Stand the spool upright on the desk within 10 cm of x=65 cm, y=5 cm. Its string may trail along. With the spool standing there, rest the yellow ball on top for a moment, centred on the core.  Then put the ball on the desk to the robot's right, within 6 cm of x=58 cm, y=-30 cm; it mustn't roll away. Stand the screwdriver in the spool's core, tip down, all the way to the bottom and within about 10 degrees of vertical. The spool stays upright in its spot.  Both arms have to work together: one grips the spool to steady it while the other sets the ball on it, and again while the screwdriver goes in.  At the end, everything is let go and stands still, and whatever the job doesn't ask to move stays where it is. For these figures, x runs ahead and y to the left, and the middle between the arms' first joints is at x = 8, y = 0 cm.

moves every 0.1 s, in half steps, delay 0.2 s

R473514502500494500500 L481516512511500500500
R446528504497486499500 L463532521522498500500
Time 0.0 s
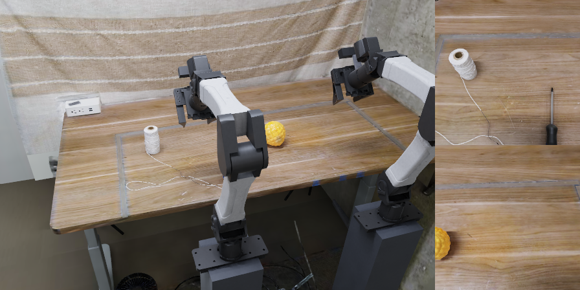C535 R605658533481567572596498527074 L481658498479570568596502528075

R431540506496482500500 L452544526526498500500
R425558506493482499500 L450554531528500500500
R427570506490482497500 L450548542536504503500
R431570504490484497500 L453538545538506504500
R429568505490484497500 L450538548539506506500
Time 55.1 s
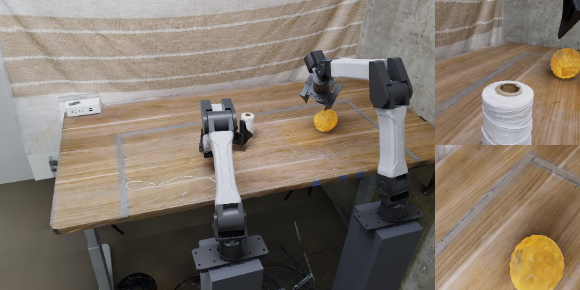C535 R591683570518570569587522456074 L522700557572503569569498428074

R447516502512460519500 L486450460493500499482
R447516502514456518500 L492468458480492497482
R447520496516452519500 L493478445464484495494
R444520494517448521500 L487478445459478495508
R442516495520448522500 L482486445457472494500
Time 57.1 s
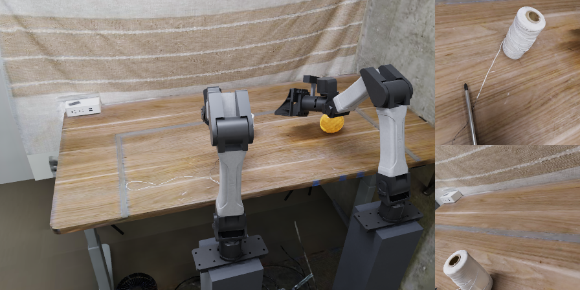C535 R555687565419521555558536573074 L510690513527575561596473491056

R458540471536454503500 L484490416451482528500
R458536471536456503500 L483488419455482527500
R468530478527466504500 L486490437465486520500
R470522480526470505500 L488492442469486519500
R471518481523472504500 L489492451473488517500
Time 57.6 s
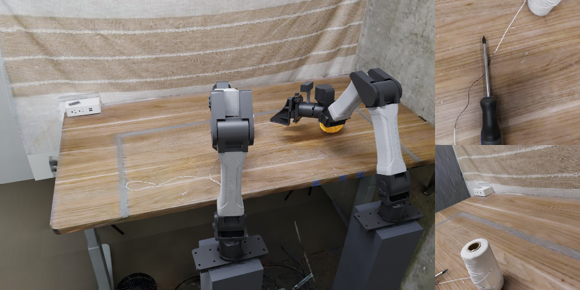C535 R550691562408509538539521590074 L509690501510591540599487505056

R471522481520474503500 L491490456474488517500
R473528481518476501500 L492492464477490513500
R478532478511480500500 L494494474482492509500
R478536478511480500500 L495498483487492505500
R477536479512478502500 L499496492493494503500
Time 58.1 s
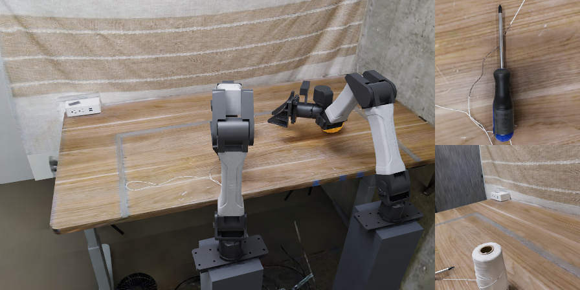C535 R546690562404503528528508595074 L507689493499596528599498510056

R475538480513476501500 L501494497496496501500
R474540478515474500500 L503494501
R480536478511480500500 L503494503
R485534478506484500500 L503494503
R488532481502488499500 L503498503
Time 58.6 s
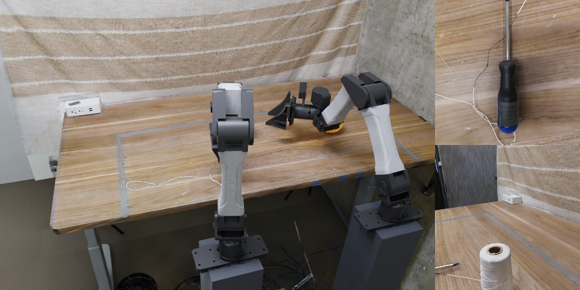C535 R543691561402499519519499598074 L506689492498597525599499512056

R491534484499492498500
R492536486497492499500
R491538484495494498500
R492534486495494498500
R496522489
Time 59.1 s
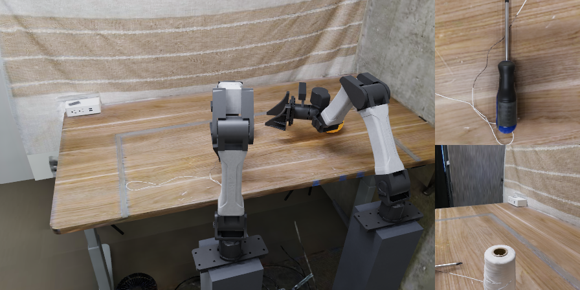C535 R542693559401499515515498599074 L507689492497597524599499513056

R500508494
hold
hold
hold
hold
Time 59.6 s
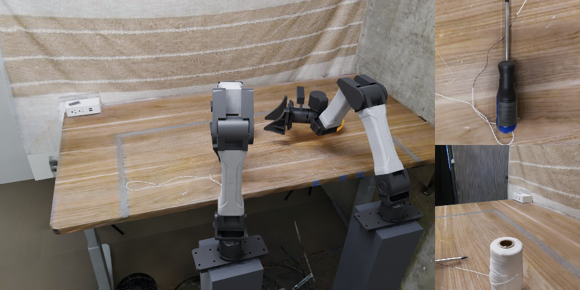C535 R542694558401499514514498599074 L507689492497597524599499513056

hold
R484512502 L497522510491500499500
R465522505 L496546517482498499500
R447530508 L494566522473498498500
R438528512 L494574517470498495500
R444516516 L494560513479498496500
R452508521503506501500 L495546509490498496500
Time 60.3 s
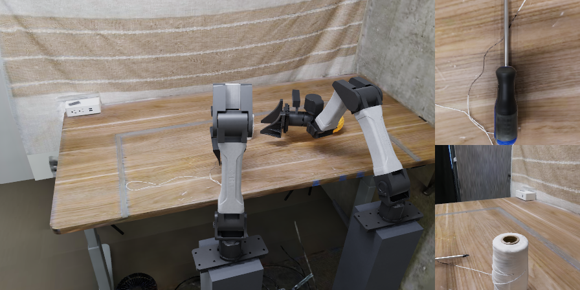C535 R535700557401500511511499599074 L507698496497599512599501513056

R460504524503508501500 L493536505
R464504523501508502500 L495536509
R474506517 L496530506
R475506514 L497536497
R477504513 L496536495
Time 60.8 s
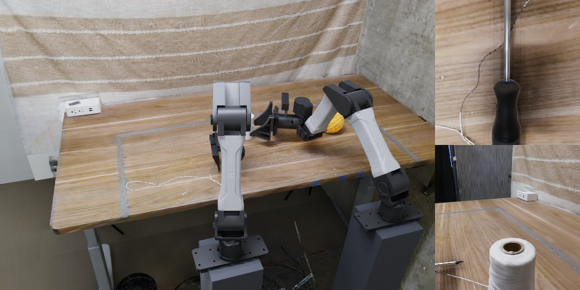C535 R528701559401499512512497599074 L506705498497600508599502513056

R475500514 L497538493
R479500513 L497532493
R481502512 L496524491
R481506512 L496516491
R478510511 L496514491
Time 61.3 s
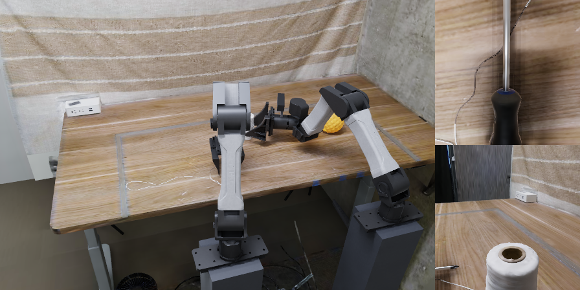C535 R524701560401498512512496599074 L506708499497600508599502513056

R478512509495502498500 L496514489
R481510507495502498500 L497514488
R488508507495502498500 L497512488
R495506509495504498500 L500508494
R495504509495504498500
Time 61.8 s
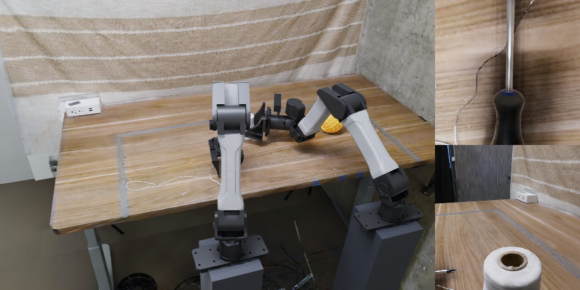C535 R521702560401498512512496599074 L506710498498600508599501514056

R495504509495504498500
R497504508495504498500
R496504506
R497504503
R498504501
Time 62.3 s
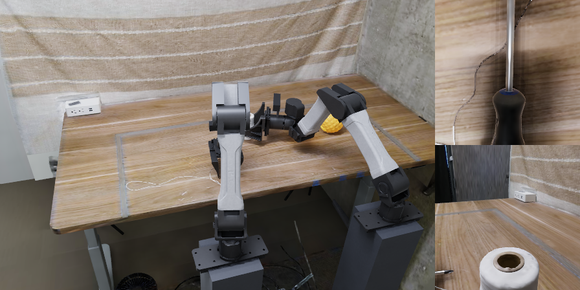C535 R521702561401499514514497599074 L506710498499600508599500514056

hold
hold
hold
hold
hold
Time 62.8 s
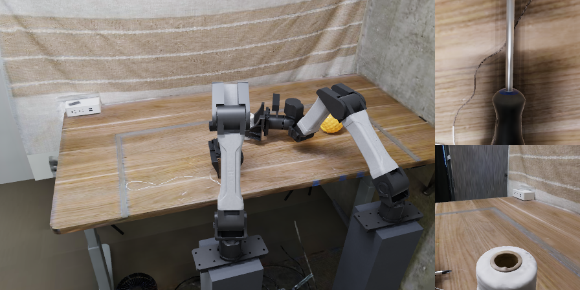C535 R521703561401499514514498599074 L506710498499600508599500514056

R500500500500498500467 L500500500498500501460
R500498500500498500467 L499500498498500501460
R500498500500500500481 L500498500500500500460
R500498500500500500495 L500498500500500500471
R500498500500500500495 L500498500500500500472
R500500500500500500495 L500498500500500500472
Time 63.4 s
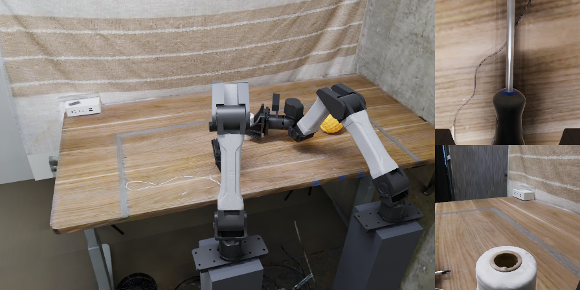C535 R521703561401499514514498599047 L506710498499600507599500514030

R502502499500500500504 L500484500
R500502500 L500474500500496500490
R500504500 L500466500
L501466502502480499490
L499470509504466500490
L498472512507452501490
L500472515509446501490
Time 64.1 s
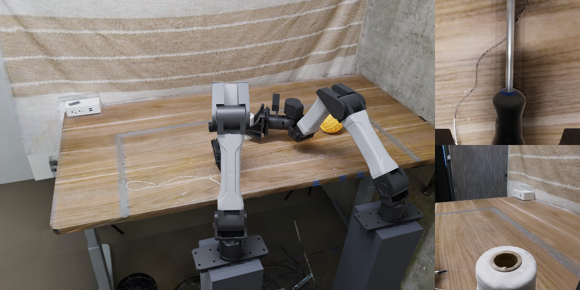C535 R521703561401499514514498599047 L506709496499600503598500519030

L500472517509444501490
L499472518510442503490
L497472519510442503490
L497472519510440504490
L496472517510440504490
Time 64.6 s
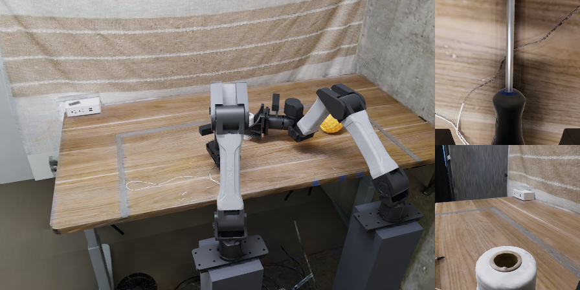C535 R521703561401499514514498599047 L506709495499600502588500548030

L495472515510440504490
L494472513510440504490
L494472511510440504490
L495476509509442505490
R501504497 L496478506508442503490
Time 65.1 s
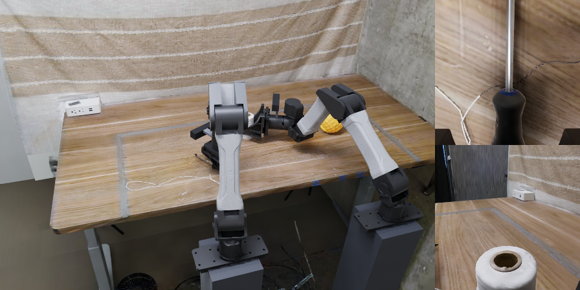C535 R521703561401499514514498599047 L506709497497600501565501576030

L495478504506442504490
L495478504508440503490
L493478505509440505490
L496478506509440505490
L494482507509446505490
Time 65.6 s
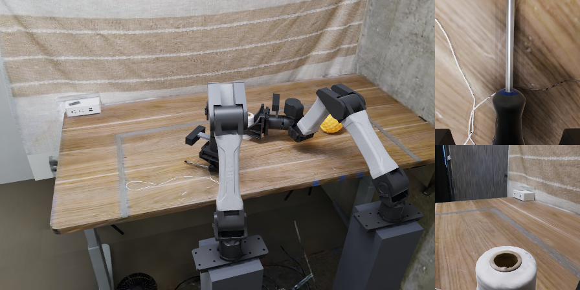C535 R521703561401499514514498599047 L506709497496600499539503592030

L495486509508452503490
L492490507508466503490
L493494509509478505490
L493498509509486505490
L492496507509490505490
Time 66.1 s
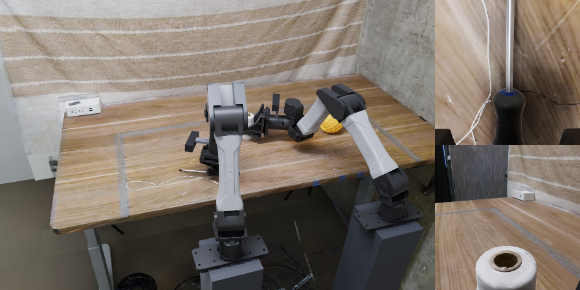C535 R521703561401499514514498599047 L506710496495600497517503599030

L491494506508492503490
L493494505506494504490
L493492505506494504490
L493492505506494504490
L493492503506496504490
